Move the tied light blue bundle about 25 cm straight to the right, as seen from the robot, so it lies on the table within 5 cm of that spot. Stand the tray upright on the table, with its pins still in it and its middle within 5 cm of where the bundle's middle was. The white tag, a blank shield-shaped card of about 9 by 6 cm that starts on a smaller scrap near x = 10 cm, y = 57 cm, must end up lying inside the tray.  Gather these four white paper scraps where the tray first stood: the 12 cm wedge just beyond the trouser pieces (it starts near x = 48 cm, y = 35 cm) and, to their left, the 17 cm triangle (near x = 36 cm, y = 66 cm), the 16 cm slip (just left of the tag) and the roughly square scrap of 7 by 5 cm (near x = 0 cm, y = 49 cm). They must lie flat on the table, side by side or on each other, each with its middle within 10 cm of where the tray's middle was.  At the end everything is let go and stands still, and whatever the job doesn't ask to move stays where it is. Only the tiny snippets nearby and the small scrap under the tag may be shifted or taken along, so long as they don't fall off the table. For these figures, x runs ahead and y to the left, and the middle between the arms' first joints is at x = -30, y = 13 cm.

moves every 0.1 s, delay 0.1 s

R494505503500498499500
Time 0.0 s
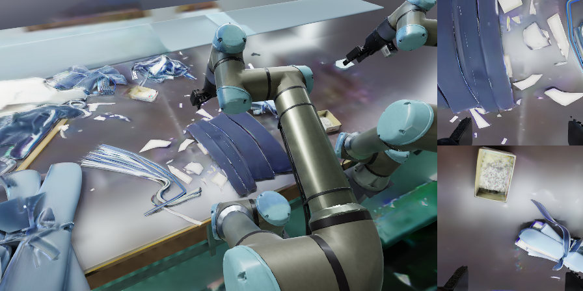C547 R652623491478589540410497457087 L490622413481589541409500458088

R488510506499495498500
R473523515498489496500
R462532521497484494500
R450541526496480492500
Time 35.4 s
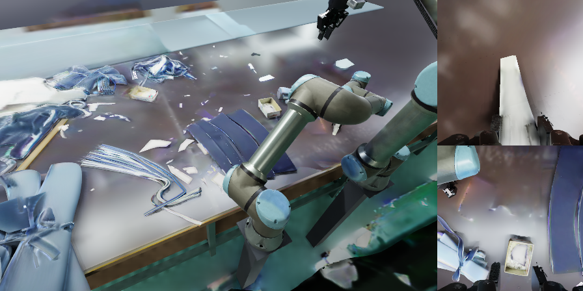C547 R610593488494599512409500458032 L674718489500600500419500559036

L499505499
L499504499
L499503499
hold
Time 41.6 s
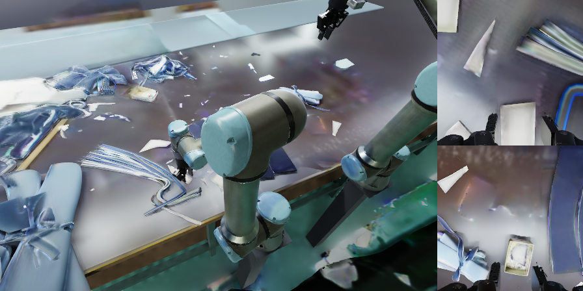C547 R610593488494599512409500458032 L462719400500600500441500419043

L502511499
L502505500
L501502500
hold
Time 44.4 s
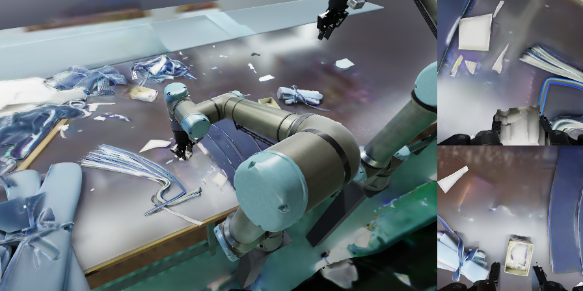C547 R610593488494599513409500458032 L466679401501600500441500419034

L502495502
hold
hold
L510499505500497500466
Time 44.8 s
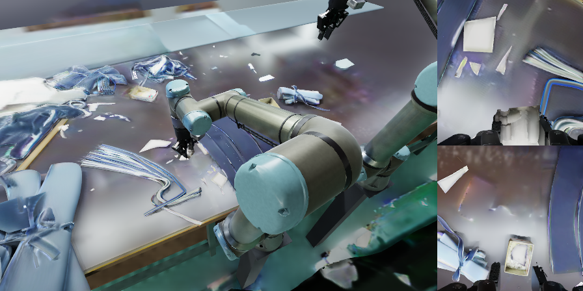C547 R610593488494599513409500458032 L467677402500600500441500419034

L520500509500495500490
L539500517500491500490
L550501521500488500490
L564500528500485500490
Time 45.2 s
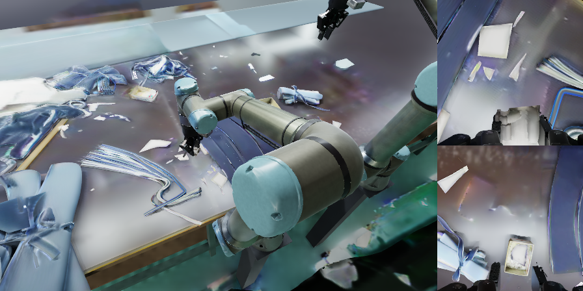C547 R610593488494599513409500458032 L479677407501600500449500414034

L568501530500483500490
L572500532500483500490
L571501531500482500490
L572500531499483500490
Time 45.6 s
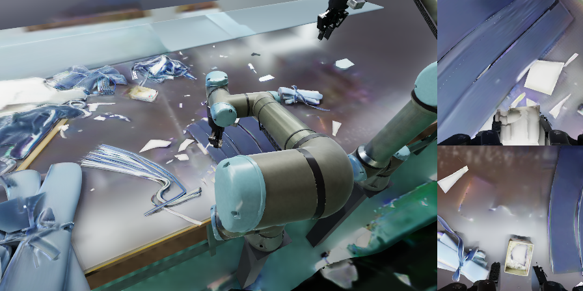C547 R610593488494599513409500458032 L501677417501600500466500406034

L571501531499482500490
L571500532500483501490
L571501533500482501490
L572500533500483501490
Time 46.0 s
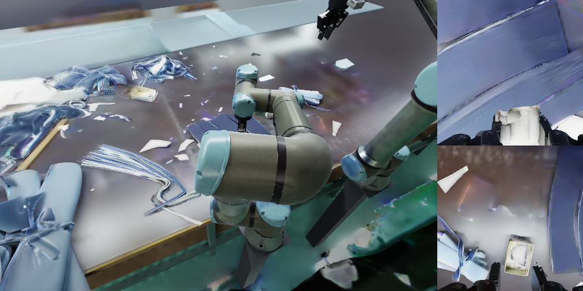C547 R610593488494599513409500458032 L528677428501600500488500401034

L572500533500482500490
L572500533500483500490
L571501533500482500490
L571501533500483500490
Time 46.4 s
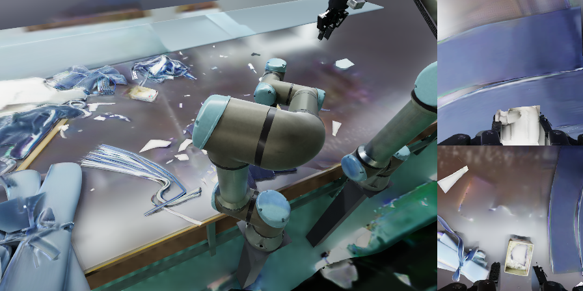C547 R610593488494599513409500458032 L555677440501600500511500401034

L572501532500483500490
L572500532500483500490
L572500532500482500490
L572501533500482500490
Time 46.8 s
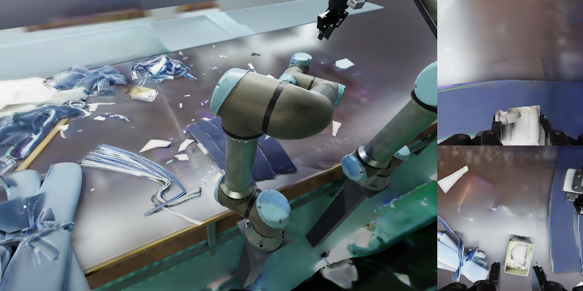C547 R610593488494599513409500458032 L581677451501600500533499405034

L572501533500482501490
L572502532500483501490
L572501532500483501490
L571502532500483500490
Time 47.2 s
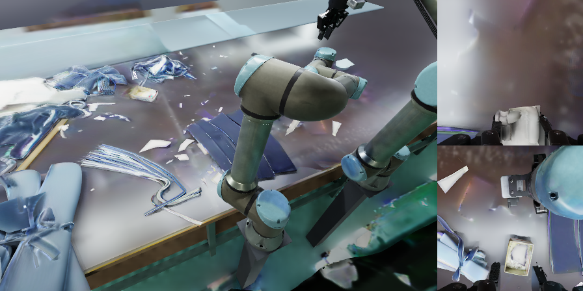C547 R610593488494599513409500458032 L608677463500600500553500415034

L571501532500482500490
L571502532500482500490
L573501532500482500490
L567509534500485500490
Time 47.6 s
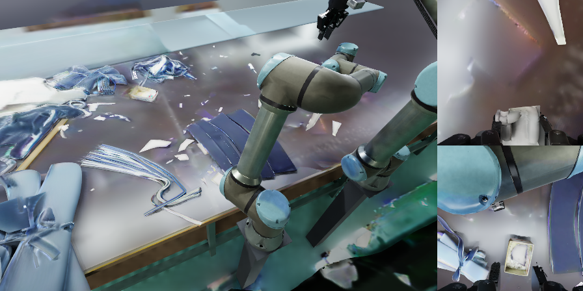C547 R610593488494599513409500458032 L635677475501600500571500429034

L562516536500487501490
L546532537500493501490
L535541537
L522547532
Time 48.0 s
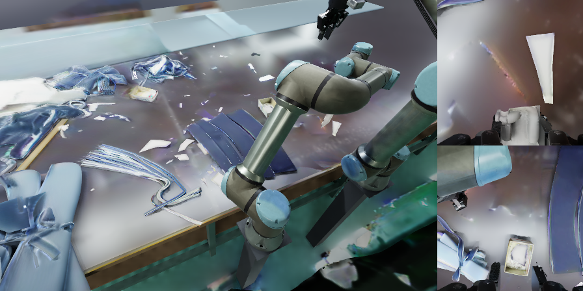C547 R610593488494599513409500458032 L656684488500600500580500440034

L519546529
L517546525
L517547525
L516547525
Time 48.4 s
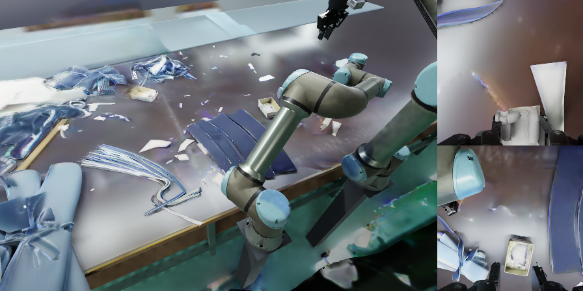C547 R610593488494599513409500458032 L663701498500600500580500440034

L516547525
L513538521
L510529516
L507518512
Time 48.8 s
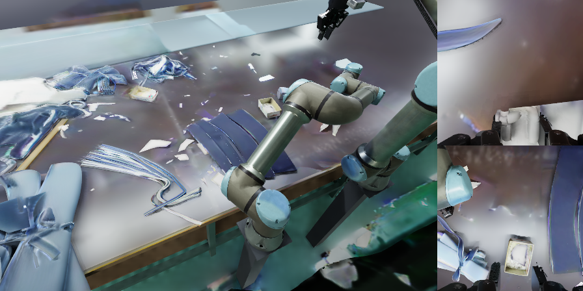C547 R610593488494599513409500458032 L669716506500600500580500440034

L505514510
L502508506
L500504502
hold
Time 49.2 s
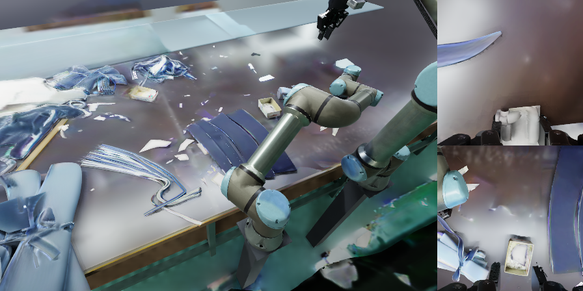C547 R610593488494599513409500458032 L671720509500600500580500440034

hold
hold
L499501500500500500540
L499501500500500500540
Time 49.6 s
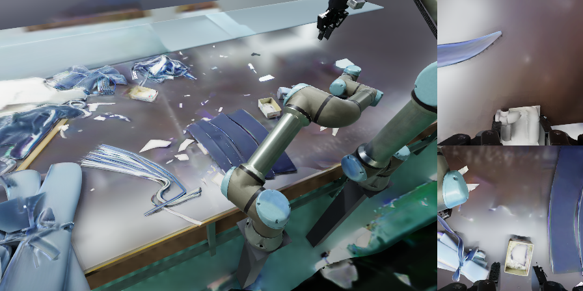C547 R610593488494599513409500458032 L671720509500600500580500440034

L500501500500500500540
L500500500500500500540
L500491500500500500530
L500483500500500500517
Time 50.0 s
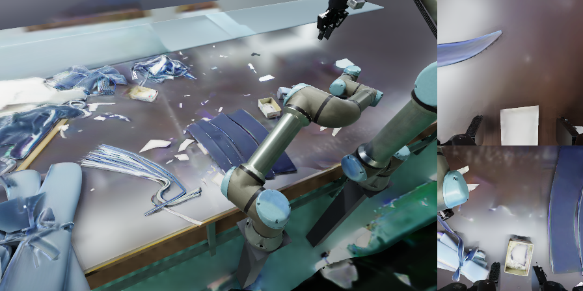C547 R610593488494599513409500458032 L671720509500600500580500440076

L491465494500500500505
L482453489
L462454475
L450462467500501500500
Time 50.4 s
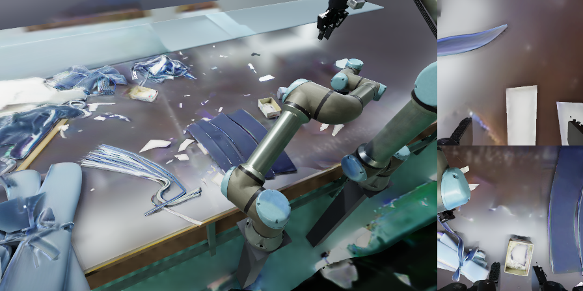C547 R610593488494599513409500458032 L666709506500600500580500440087

L440470460
L439473460
L437481458500501499500
L437485458
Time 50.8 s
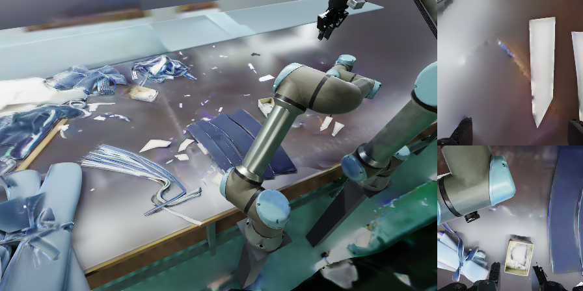C547 R610593488494599513409500458032 L645699492500600500579500439087

L437492458
L437496457501501500500
L437499457
L437499457
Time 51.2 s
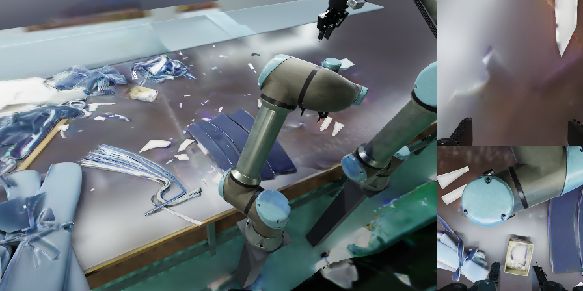C547 R610593488494599513409500458032 L621696476500600500579500438087

L436499458500501499500
L436499457
L436499457
L437500457
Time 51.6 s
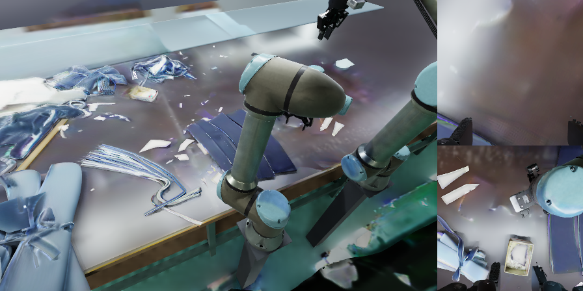C547 R610593488494599513409500458032 L597697461500600500578500437087

L437500457500501500500
L437500457
L437500457
L436500457500501499500
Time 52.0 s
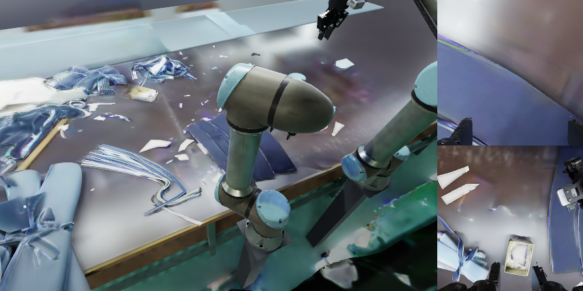C547 R610593488494599513409500458032 L573697445500600500577500437087

L436500457
L436500457500502500500
L437500457
L437500457
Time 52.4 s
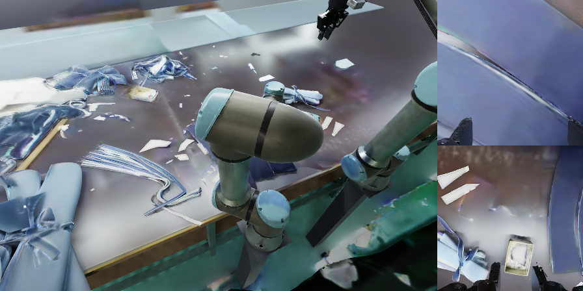C547 R610593488494599513409500458032 L549697430500600500576500435087

L436501457
L436501456500501499500
L435501456
L436501456
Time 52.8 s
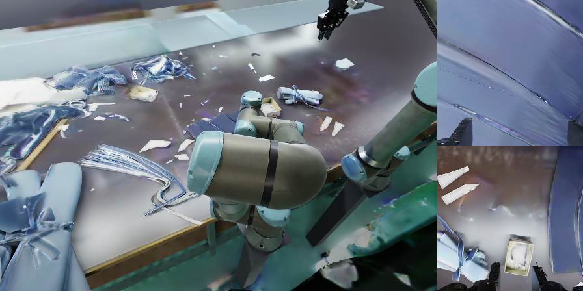C547 R610593488494599513409500458032 L525697414500600500576500435087

L441501460500501500500
L446501462
L460501472
L469501478
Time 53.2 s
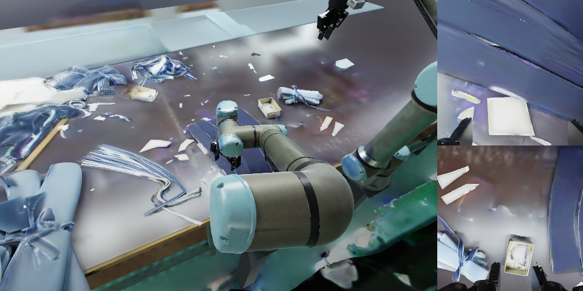C547 R610593488494599513409500458032 L504698400500600500575500434087

L486500490
L494500496
hold
hold
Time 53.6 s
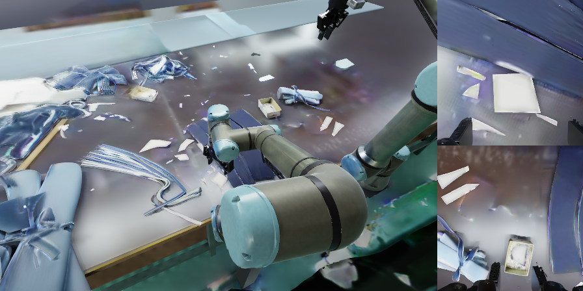C547 R610593488494599513409500458032 L498698396500600500575499434087

hold
L500508500501500500490
L500516500501500500490
L501534498500500500490
L502545498
L502549498
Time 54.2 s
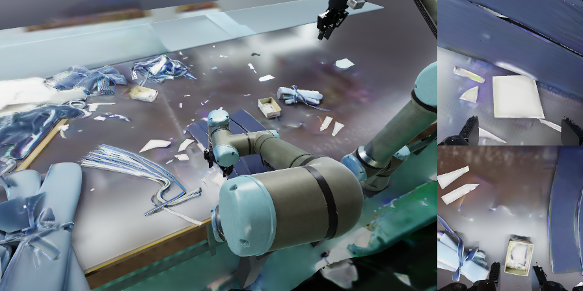C547 R610593488494599513409500458032 L498705396500600501575500434077

L501545499
L500532499
L500523499
L500512499
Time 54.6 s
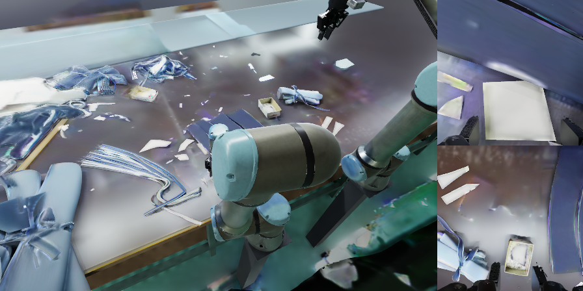C547 R610593488494599513409500458032 L499720396500600500575500434077

L500510499
L500505499
L500503499
hold
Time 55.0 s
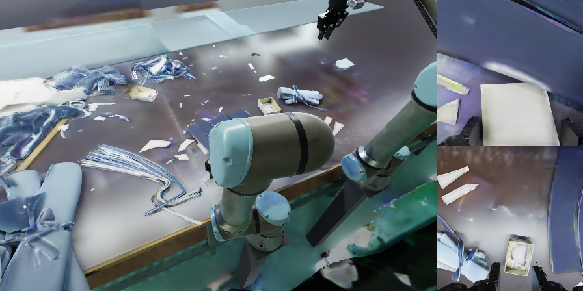C547 R610593488494599513409500458032 L499723396500600500575500434077

hold
L500500500500500500488
L500500500500500500488
L500500500500500500488
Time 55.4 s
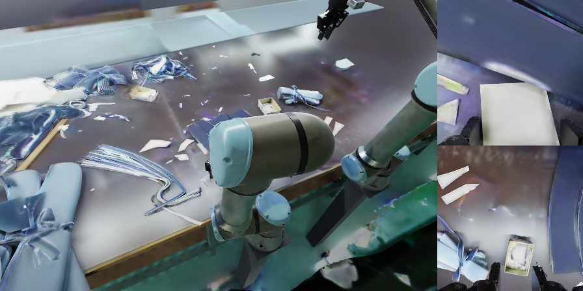C547 R610593488494599513409500458032 L499723396500600500575500434072

hold
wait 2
L497496498
L493491496
L492477496
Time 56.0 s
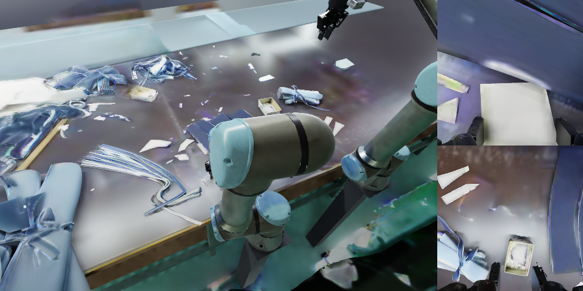C547 R610593488494599513409500458032 L498723395500600500575500434068

L494467498
L504456504
L511452508
L515462511
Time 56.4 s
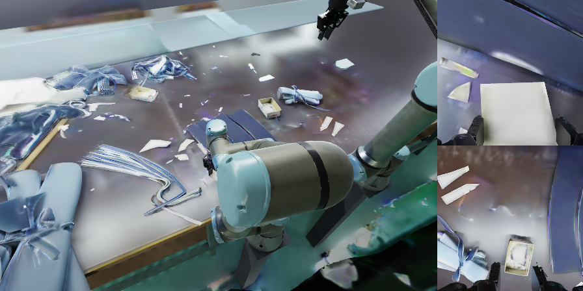C547 R610593488494599513409500458032 L498711395500600500575499434068

L513475509
L508490505
L503494503
hold
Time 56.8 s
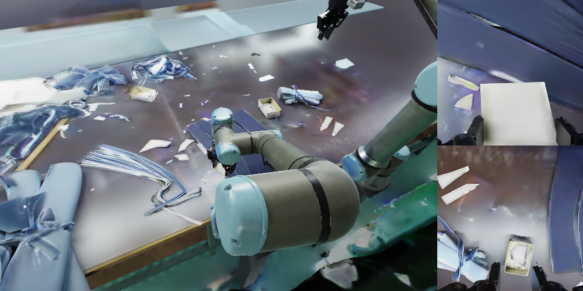C547 R610593488494599513409500458032 L502702397500600500575500434068

hold
L509499506500500500460
L518499512
L535499521
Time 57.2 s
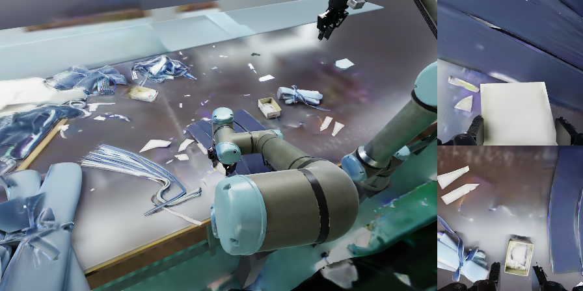C547 R610593488494599513409500458032 L503702398500600500575500434068

L545499527
L558499534
L562499537
L566498539
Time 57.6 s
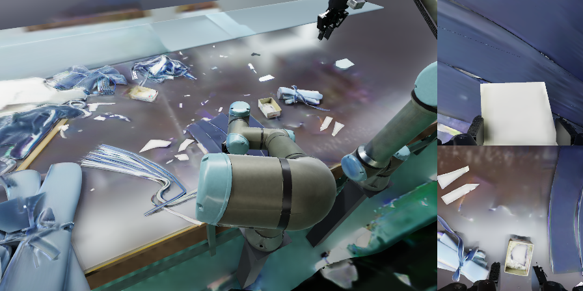C547 R610593488494599513409500458032 L521702408500600500575500434068

L566499539
L566499539500499500490
L566499539
L566499539
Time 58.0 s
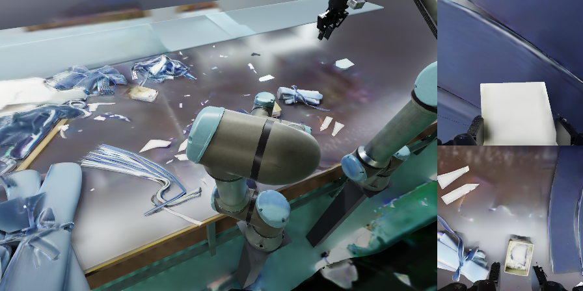C547 R610593488494599513409500458032 L545702422500600500575500434068

L566499539
L566499539500499500490
L566499539
L566499539
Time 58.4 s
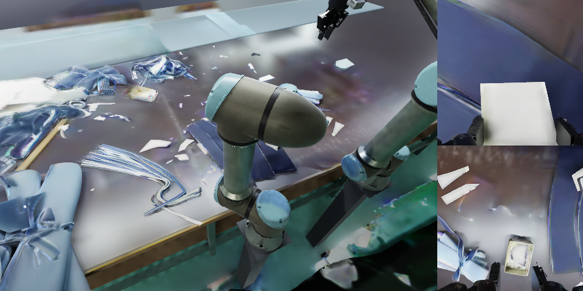C547 R610593488494599513409500458032 L569701436500600500576500435068

L566499538
L566499538
L566500538500499500490
L566500538
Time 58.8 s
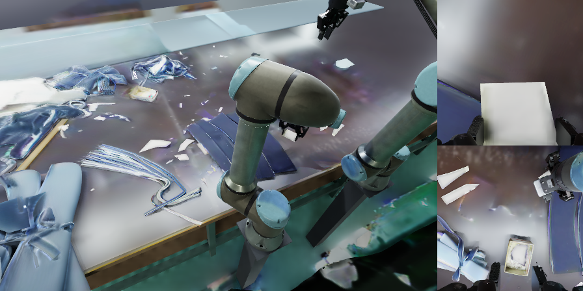C547 R610593488494599513409500458032 L594701450500600500576500435068

L566500538
L566500538
L566500538
L566500538500499500490
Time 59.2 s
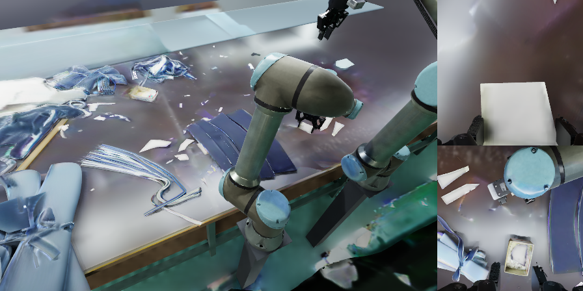C547 R610593488494599513409500458032 L618701464500600500577500436068

L566500538
L566500538
L566500538
L565504538500499500490
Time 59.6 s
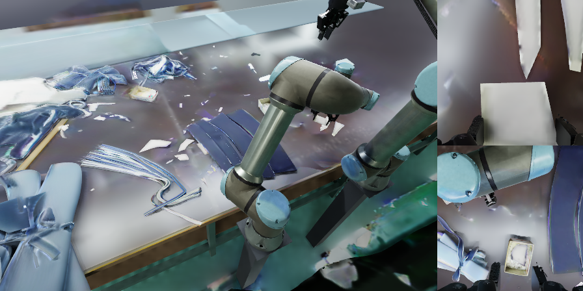C547 R610593488494599513409500458032 L643700478501600500577500436068

L564508537
L545527526
L527544515
L508550504
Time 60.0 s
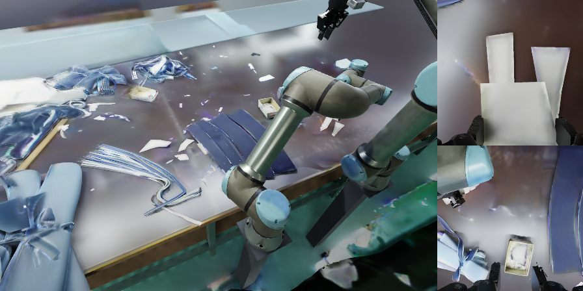C547 R610593488494599513409500458032 L663706490501600500578500437068

L504544501
L500529499
L500521499
L500510499
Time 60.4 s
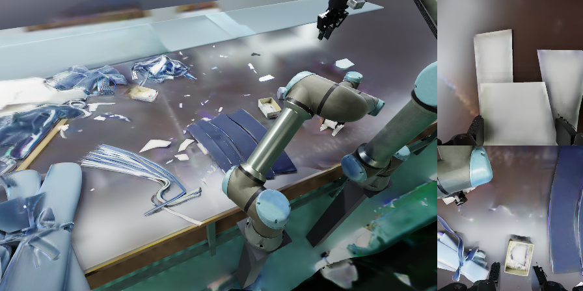C547 R610593488494599513409500458032 L664720491501600500578500437068

L500505499
L501502500
L501501500
L501501500500500501514
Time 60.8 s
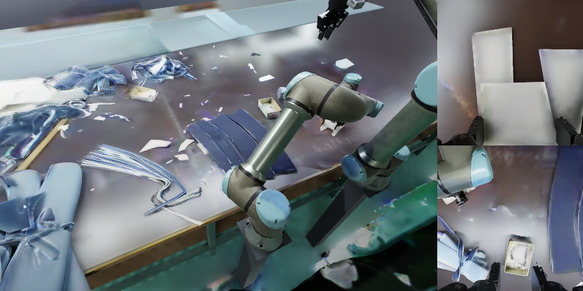C547 R610593488494599513409500458032 L664721491501600500578500437068

L500500499500500501512
L500500500500500500512
L500501500500500500507
L500491500
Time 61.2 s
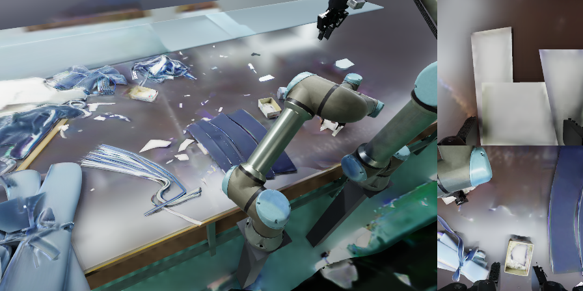C547 R610593488494599513409500458032 L665722491500600500578500437080

L500482499
L489464498500501500500
L478452498500503499500
L453452495500506499500
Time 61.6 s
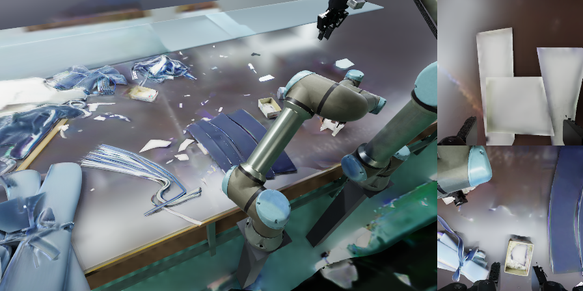C547 R610593488494599513409500458032 L662714490500600500577500436080

L439460492500508500500
L427468489500510500500
L427471490501510500500
L424479491501510499500
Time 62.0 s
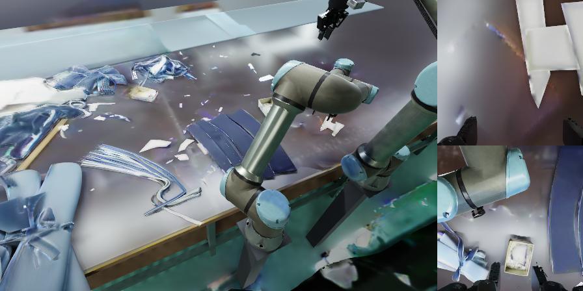C547 R610593488494599513409500458032 L640701487500600499570500429080

L424484490501510500500
L422492490500510500500
L422496489500510500500
L421498490500509500500
